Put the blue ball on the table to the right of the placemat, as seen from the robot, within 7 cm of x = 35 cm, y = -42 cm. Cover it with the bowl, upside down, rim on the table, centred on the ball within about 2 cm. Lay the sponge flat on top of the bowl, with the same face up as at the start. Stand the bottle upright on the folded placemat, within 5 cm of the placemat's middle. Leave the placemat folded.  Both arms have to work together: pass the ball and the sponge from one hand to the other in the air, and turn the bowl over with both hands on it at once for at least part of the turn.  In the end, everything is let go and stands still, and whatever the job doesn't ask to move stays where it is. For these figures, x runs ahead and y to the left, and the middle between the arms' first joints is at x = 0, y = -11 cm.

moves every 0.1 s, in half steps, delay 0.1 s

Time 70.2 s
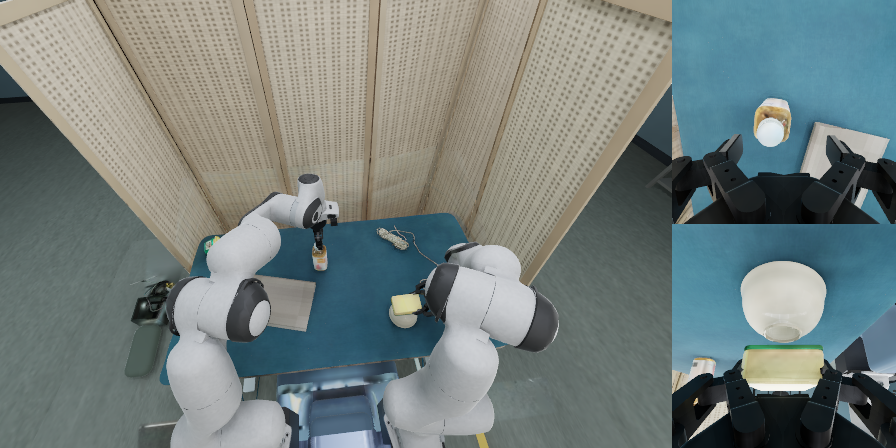C550 R568754356423563495509502400058e567621301 L477722412504600498509498400085e435628303

R508534504496498505490 L478508524503498508500
R506534505496500505490 L478508524504498509500
R506534508496500505490 L477506523504498509500
R506536508495500504490 L477506523504498509500
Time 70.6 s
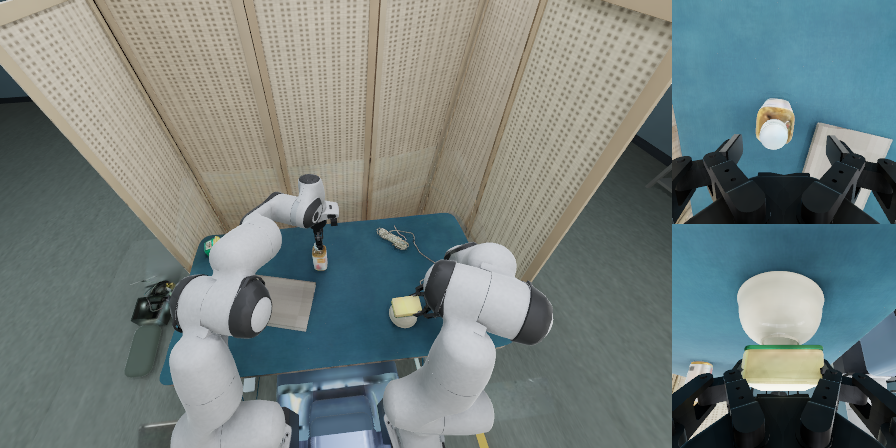C550 R568757356423563494509502400058e567622304 L477724414503600497508497400085e435630305

R506534508 L478506524506496508500
R504530509 L477502523506496508500
R503524508 L479498521506496508500
R503520508 L480496520506496508500
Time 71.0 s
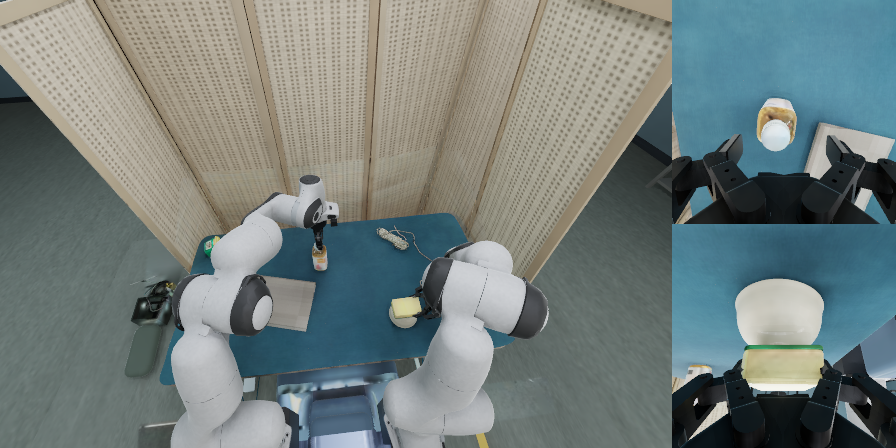C550 R568759355423563493510501400058e567623306 L476725414503600497508497400085e435631307

R504516509 L479494519506496508500
R504516509 L479494519506498508500
R504516509 L478496517506498508500
R502516506 L484496515505498506500
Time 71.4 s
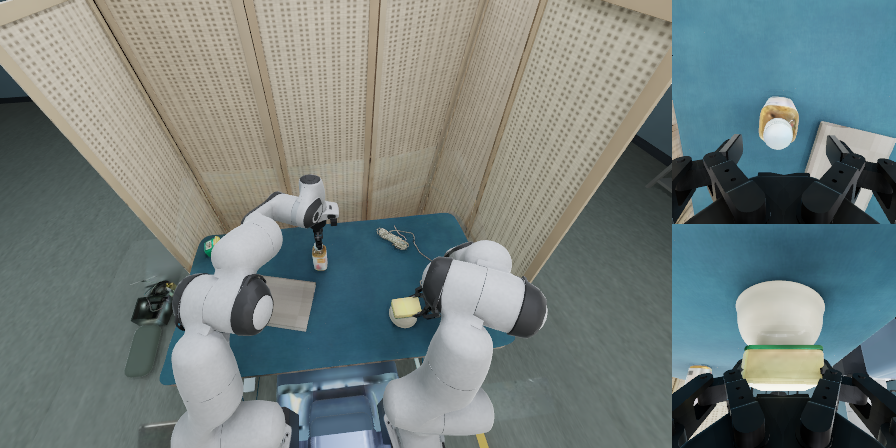C550 R568760356423563493510501400058e568624307 L476725415502600498509498400085e435631307

R502512503 L490498510
R500506500 L496500505
hold
hold
